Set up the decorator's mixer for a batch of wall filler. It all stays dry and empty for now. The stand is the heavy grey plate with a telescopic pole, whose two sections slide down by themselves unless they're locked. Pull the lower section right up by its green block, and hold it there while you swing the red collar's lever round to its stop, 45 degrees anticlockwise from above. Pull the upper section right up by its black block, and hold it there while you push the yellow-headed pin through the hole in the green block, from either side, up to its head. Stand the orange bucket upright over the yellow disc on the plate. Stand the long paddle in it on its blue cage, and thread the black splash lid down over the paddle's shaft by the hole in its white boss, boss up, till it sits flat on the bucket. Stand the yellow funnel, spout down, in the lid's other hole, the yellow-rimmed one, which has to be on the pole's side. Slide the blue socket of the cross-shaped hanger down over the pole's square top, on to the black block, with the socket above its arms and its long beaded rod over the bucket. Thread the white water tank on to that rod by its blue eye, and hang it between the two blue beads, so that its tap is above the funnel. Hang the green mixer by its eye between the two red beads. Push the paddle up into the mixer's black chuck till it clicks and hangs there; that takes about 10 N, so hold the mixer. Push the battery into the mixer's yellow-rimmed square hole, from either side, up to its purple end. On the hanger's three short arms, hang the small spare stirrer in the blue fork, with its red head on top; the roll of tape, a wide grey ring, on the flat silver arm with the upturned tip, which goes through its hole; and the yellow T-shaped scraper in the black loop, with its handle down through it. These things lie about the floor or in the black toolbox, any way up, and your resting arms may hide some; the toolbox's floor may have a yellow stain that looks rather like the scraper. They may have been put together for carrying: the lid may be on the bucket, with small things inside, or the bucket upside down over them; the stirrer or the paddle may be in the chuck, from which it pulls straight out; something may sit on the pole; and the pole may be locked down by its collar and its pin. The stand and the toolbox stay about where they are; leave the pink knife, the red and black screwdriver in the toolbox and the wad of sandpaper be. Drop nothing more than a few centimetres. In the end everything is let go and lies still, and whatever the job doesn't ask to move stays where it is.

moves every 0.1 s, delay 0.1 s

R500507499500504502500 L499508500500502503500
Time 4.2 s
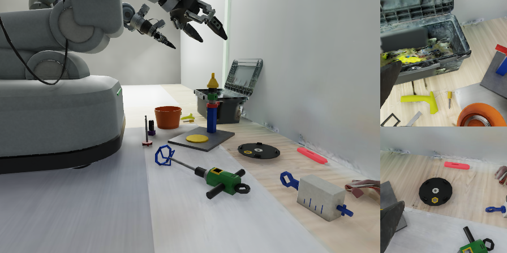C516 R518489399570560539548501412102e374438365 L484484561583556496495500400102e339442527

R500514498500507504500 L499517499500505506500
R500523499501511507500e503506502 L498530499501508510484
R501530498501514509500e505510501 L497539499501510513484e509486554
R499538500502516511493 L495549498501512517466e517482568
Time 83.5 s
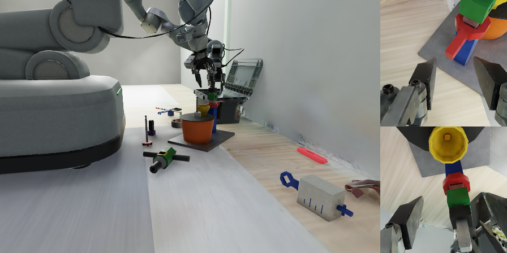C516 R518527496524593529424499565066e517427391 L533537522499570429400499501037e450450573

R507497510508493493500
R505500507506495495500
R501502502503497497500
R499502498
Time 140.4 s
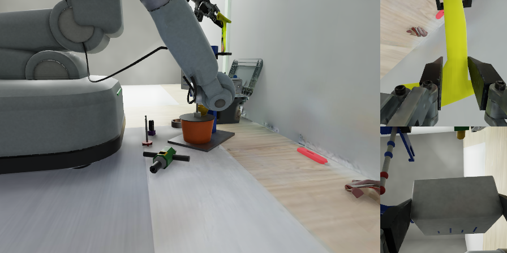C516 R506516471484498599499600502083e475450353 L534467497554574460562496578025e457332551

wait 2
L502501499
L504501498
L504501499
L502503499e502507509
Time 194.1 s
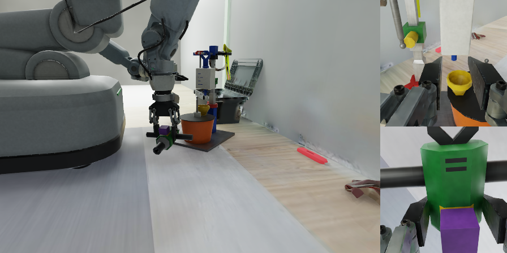C516 R483561424505600502596496471050e514416376 L497520503582516445445500417026e360458547

R508460527524504490490 L504546454504501508500
R509461527524504490490e473488455 L508535462503501506500
R509463527523504491490e471494459 L510525471502500505500
R509468526521505492490 L507513485
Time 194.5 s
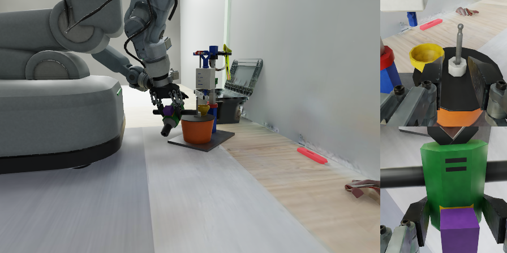C516 R488545435521591535593493464050e506409359 L498537487579527446444500417026e363465539

R508471526519504493490 L503504493
R510471528520504492490 L501502500
R513469531523504490490
R515469532524504490490e485521490
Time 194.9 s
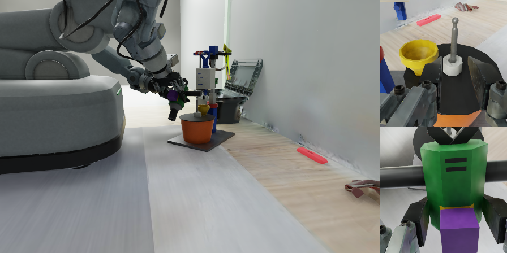C516 R492532447534573559590494457050e499411351 L499538485579529446444499417026e365467537

R516471532523505490490e487526495
R518472533523505490490
R517472536524504490490
R516476532521504491490
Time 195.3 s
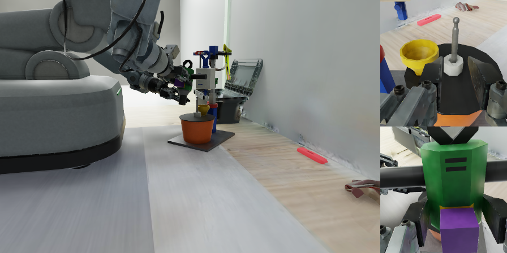C516 R499519461547543577586497449050e495421350 L499538485579529446444499417026e365467537

R514481529518504492490e488536507
R512485522514503494490e485530501
R511489515511503495490
R507493508506501497490
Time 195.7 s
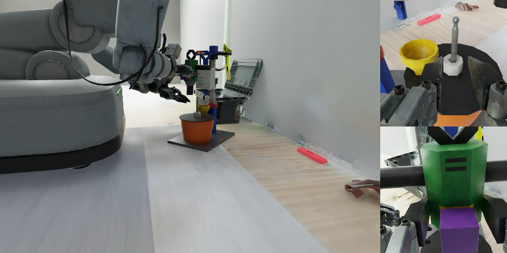C516 R503512471553520582584501445050e492433353 L499539485579529446444499417026e365467537

R502497504
R502498501
R502497501
R502497501
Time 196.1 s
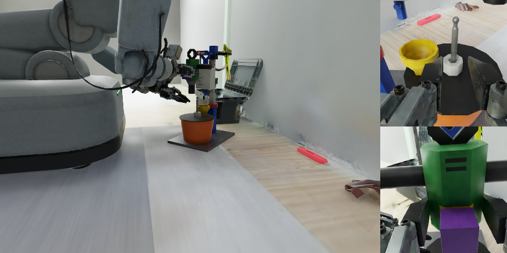C516 R504511473554516583584501445050e492435355 L499539485579529446444499417026e365467537

R502497501
R502497501
R502497501
R501497501
R501498501
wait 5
R500498502 L502501498
R500498503 L504502497
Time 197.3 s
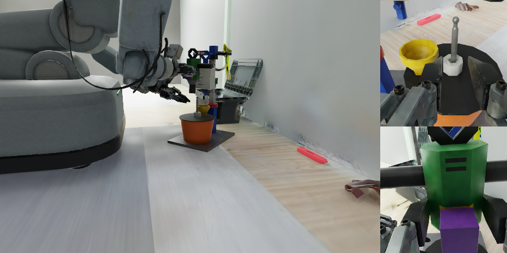C516 R505510473554516583584501445050e492435354 L500539484579529446444499417026e365467537

R501498503500501499490 L505502497
R501499502e491504494 L503501498
Re488503491 L503501498
L504502497
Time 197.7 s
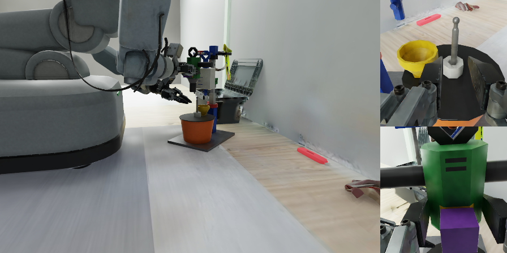C516 R505510474555515582583500445050e491436354 L501539483579529446444499417026e366468536

L505502496
L503502497
R500501501 L503502498
R502501503e492503495 L504502498
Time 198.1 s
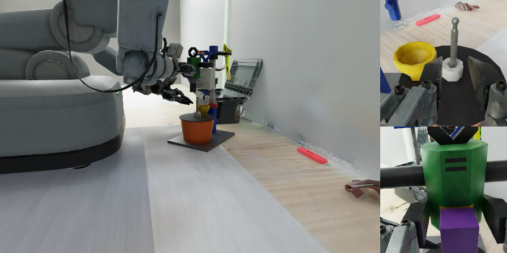C516 R505510474555515582583500444050e489437353 L503540482579529446444499417026e368469535

R503500505e490504494 L505502497
R504501502 L503501497
R503501503 L503501497500500499495
R503501503 L504502497500500499495
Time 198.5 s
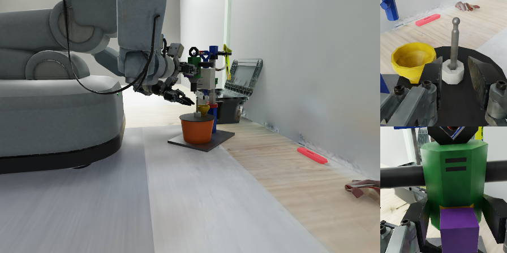C516 R506510475555515582583500444050e487438351 L504541481579529446444499417026e369471534

R503500505 L504502497e506503504
R504500504e493503496 L503501498e505501506
R504500504e491504495 L503501497
R505502502 L504501497
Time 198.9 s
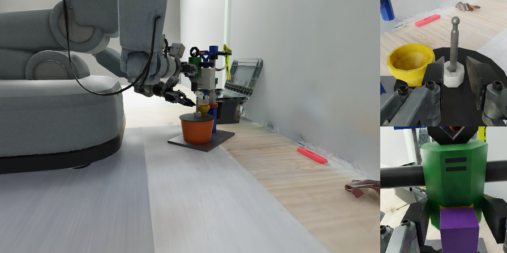C516 R507509477554515583583500445050e486439352 L506542480579528446444500417022e371471535

R504501504 L504501497
R502501504 L503502498
R502500504 L503502498
R504501504e493504497 L504502497
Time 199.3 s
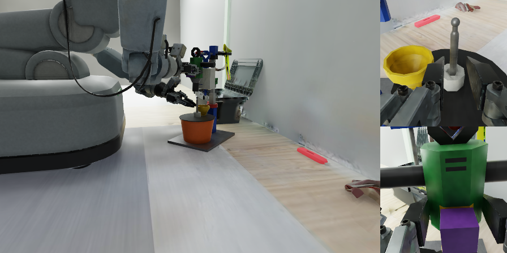C516 R508510479555515582583501444050e485440351 L507542479579528446444500417022e372472534

R505500505e492505497 L505501497
R504501502 L504501498e506501506
R502503501 L504501498e506501507
R501505501 L503502497
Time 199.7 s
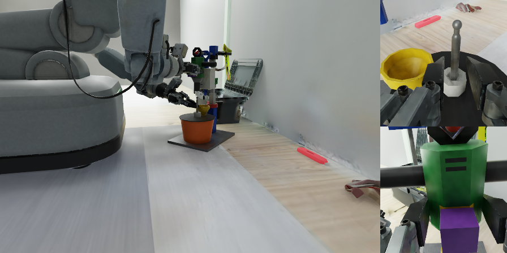C516 R509510480555515582583500444050e484441351 L509543478580528446444500417022e374473534

R502506502 L504502497
R502504502e492505498 L503502498
R501502501e492504496 L501501499500500500478
R501502498 L500500500500500500478
